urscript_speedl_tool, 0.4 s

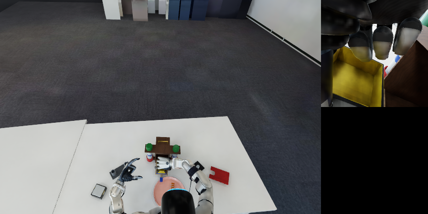R 38 1054 466, 2 95 32, 100 0 -6, 65, tips -20 -56 127, -19 -139 123, -1 -82 78, 13 -84 73, 29 -89 66. L -85 865 372, 96 -24 16, -21 -20 96, 74, tips 12 42 135, 11 137 134, 20 80 82, 32 83 75, 44 86 63. Camera 1125, 2 73 68, 100 -3 0

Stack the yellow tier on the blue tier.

speedl(in_tool([0.003, -0.001, -0.005, 0.01, 0.01, 0.01]), a=5) # right
rq_move(28) # right
set_thumb([-0.004, 0.012, -0.002]) # right
set_index([-0.004, -0.010, -0.003]) # right
set_middle([0.000, 0.000, 0.000]) # right
set_ring([0.000, 0.000, 0.000]) # right
set_little([0.000, 0.000, 0.000]) # right
speedl(in_tool([0.000, 0.000, 0.000, 0.00, 0.00, 0.00]), a=5) # left
rq_move(27) # left
set_thumb([0.000, 0.000, 0.000]) # left
set_index([0.000, 0.000, 0.000]) # left
set_middle([0.000, 0.000, 0.000]) # left
set_ring([0.000, 0.000, 0.000]) # left
set_little([0.000, 0.000, 0.000]) # left
